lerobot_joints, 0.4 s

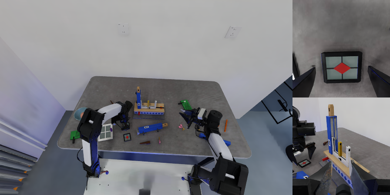R joints -14 70 37 17 -70 -15, 324 -214 242, 54 83 -13, 84 -55 -4, 24. L joints -23 111 74 -51 0 -126, 327 166 20, -1 -1 -100, 97 24 -1, 75. Camera -105 -5 890, 64 3 -77, 5 -100 1
{"right_j1.pos": -13.8, "right_j2.pos": 69.6, "right_j3.pos": 36.9, "right_j4.pos": 17.4, "right_j5.pos": -70.4, "right_j6.pos": -14.6, "right_grip.pos": 27, "left_j1.pos": -23.0, "left_j2.pos": 111.4, "left_j3.pos": 74.4, "left_j4.pos": -50.9, "left_j5.pos": 0.0, "left_j6.pos": -126.1, "left_grip.pos": 85}

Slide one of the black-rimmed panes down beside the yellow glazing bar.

{"right_j1.pos": -13.8, "right_j2.pos": 69.6, "right_j3.pos": 36.9, "right_j4.pos": 17.4, "right_j5.pos": -70.4, "right_j6.pos": -14.6, "right_grip.pos": 27, "left_j1.pos": -23.0, "left_j2.pos": 112.2, "left_j3.pos": 73.5, "left_j4.pos": -49.1, "left_j5.pos": 0.0, "left_j6.pos": -126.1, "left_grip.pos": 81}
